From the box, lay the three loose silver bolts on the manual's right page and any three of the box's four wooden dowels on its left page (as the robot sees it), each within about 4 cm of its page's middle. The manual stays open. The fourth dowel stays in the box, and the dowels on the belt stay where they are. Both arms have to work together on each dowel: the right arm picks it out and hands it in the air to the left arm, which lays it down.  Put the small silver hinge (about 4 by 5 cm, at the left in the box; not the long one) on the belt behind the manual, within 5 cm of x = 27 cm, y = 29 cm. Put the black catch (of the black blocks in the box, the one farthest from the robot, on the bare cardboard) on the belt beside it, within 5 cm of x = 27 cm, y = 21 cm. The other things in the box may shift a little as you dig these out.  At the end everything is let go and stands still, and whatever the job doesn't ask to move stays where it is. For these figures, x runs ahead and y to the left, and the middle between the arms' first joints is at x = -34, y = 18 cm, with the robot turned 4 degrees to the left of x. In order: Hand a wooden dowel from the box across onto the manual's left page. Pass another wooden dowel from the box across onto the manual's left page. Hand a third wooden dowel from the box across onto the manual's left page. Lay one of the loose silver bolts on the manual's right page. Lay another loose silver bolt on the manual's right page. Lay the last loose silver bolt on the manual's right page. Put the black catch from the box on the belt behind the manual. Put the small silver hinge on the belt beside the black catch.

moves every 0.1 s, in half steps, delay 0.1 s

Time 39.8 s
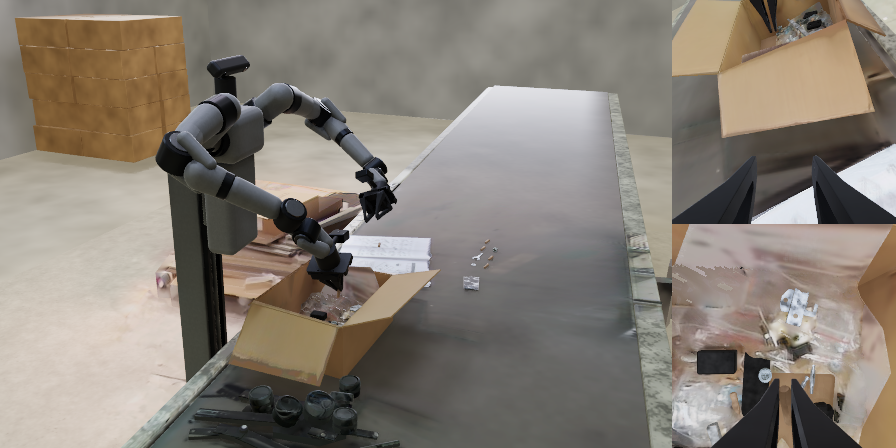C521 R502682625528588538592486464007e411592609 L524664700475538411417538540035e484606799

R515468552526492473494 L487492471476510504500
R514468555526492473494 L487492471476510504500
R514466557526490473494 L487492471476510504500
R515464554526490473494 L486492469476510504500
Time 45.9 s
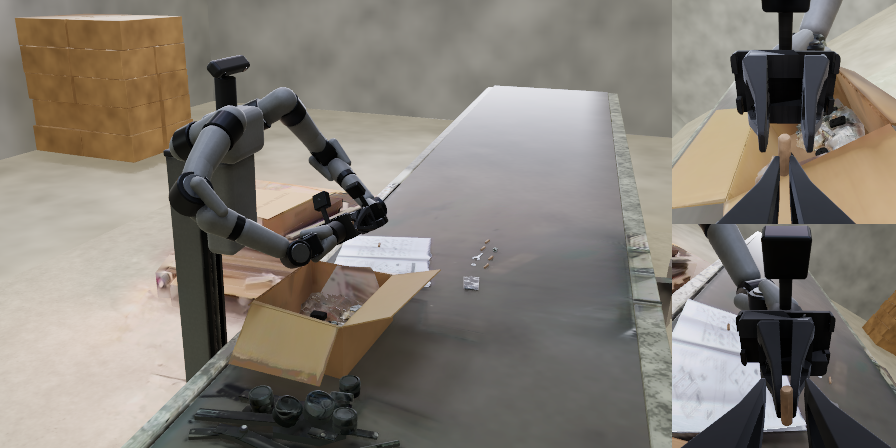C521 R510655671544505590579450465024e416616610 L512659669458498409421550535006e489633780

hold
hold
R492498484 L510500522
R483498466 L520502542
R478502451497502503500 L527508563508498499495
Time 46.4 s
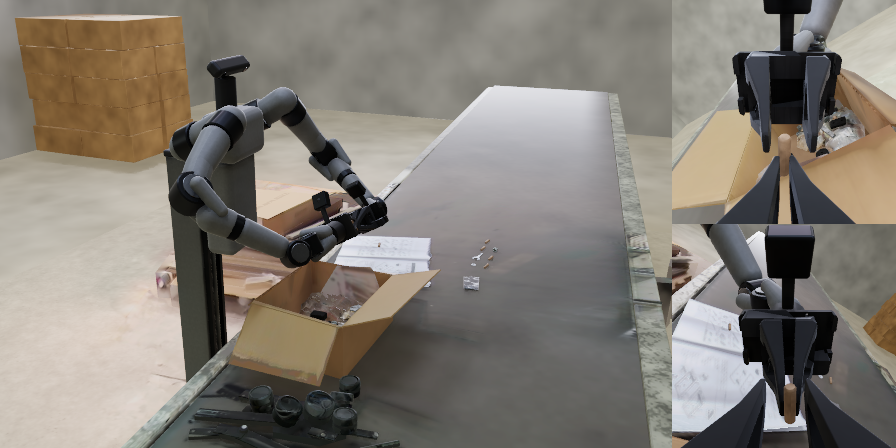C521 R509654670543506590579449466024e415615610 L513657670458497409421550535006e489632781

R479512442493506509500 L529524573519492499495
R479516444488506513500 L524528578529490498495
R478518446485506516500 L523524575533488498495
R486512462488504513500 L522516554523490498495
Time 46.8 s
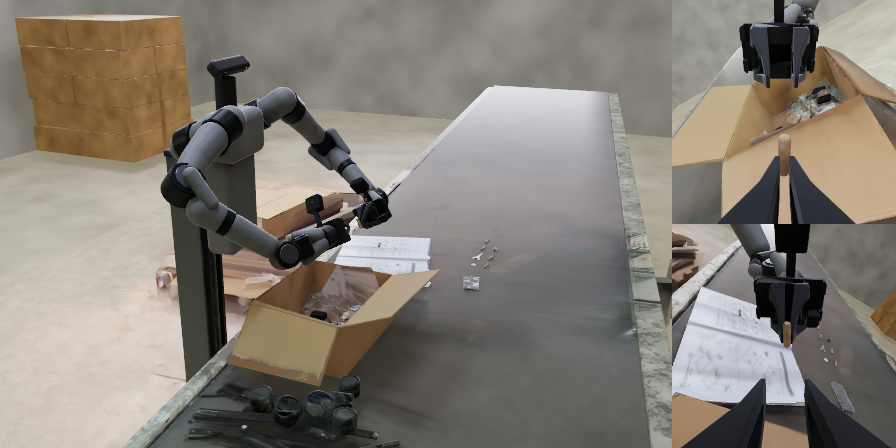C521 R505657661544514589582452467024e412610609 L517662683461509408420546538006e488625788

R485512465488504513500 L522518554523488498495
R483516464485506518500 L518524562530486500495
R486514467487506516500 L516518556525490499495
R486512462487506516500 L526516559526488497495
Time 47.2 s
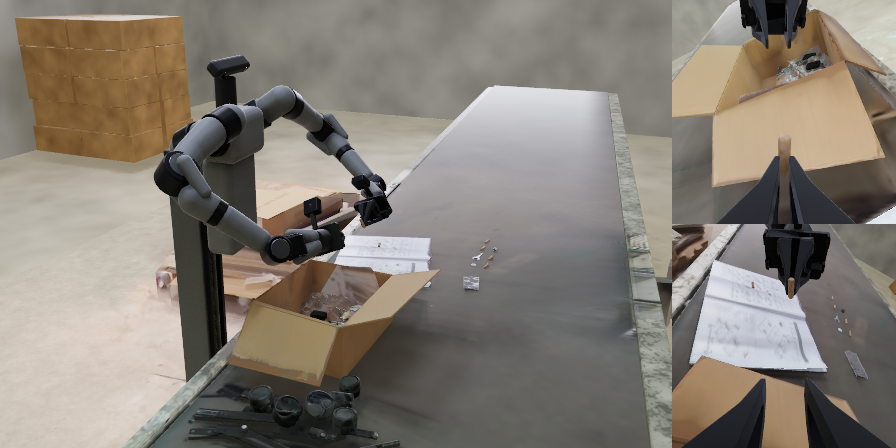C521 R501661655544527586586458470024e409603608 L520665693468525409417539540006e486614795

R482516462483504519500 L521522563531488497495
R484514468487504516500 L515518554525490497495
R487512464486506514500 L522520560525488497495
R481518464483506519500 L520522565530488500495
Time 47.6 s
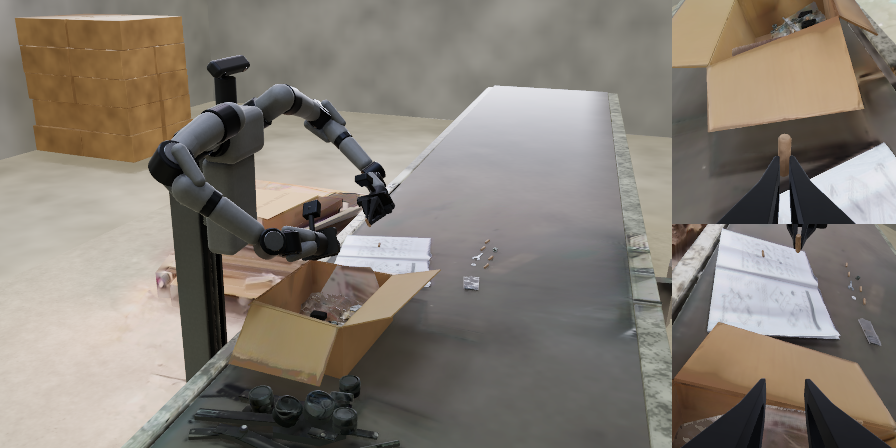C521 R498664648542541581589465471024e407597608 L523668703474541412415533540006e483605800

R484514468487504516500 L515518554525492497495
R485512465486504514500 L519516559526490497495
R481520460483504517500 L517522564531488497495
R481516466486504514500 L514518557525492497495
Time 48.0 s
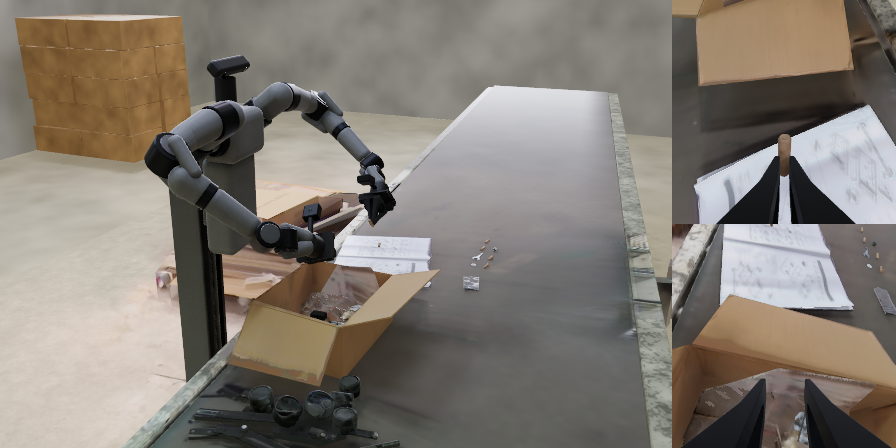C521 R495668642539553575592472472024e405593609 L526672713480555419412526539006e481598802

R481514466487504516500 L518516562525490497495
R478520463482504519500 L518522568532488499495
R482514468484502514500 L513518559525492499495
R484512468486502514500 L515514558525492497495
